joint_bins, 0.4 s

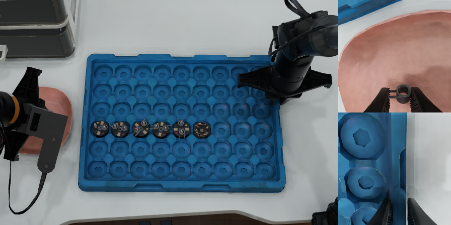R joints 10 106 -44 -3 31 20, 271 -249 30, 1 0 -100, -9 -100 0, 12. L joints -16 101 -27 66 -4 28, 266 194 35, 37 -21 -91, -84 33 -42, 16. Camera -160 -11 970, 40 -3 -91, -8 -100 0

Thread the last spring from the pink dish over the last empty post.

128 128 128 128 128 128 0 160 137 130 164 83 79 37
